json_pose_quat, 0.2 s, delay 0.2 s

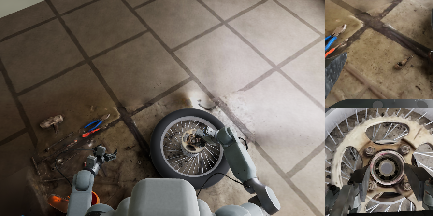R 490 -191 176, 19 46 -87, 92 -38 0, 47. L 419 337 235, 78 -20 -59, -26 -96 -2, 101. Camera 25 4 1541, 45 1 -89, 3 -100 0
{"right": {"position": [0.490, -0.191, 0.176], "rotation": [0.141, -0.804, -0.537, -0.215], "gripper": 0.047}, "left": {"position": [0.419, 0.337, 0.235], "rotation": [0.053, 0.884, -0.123, 0.447], "gripper": 0.101}}

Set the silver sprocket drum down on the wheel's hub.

{"right": {"position": [0.491, -0.191, 0.162], "rotation": [0.140, -0.804, -0.537, -0.214], "gripper": 0.001}}
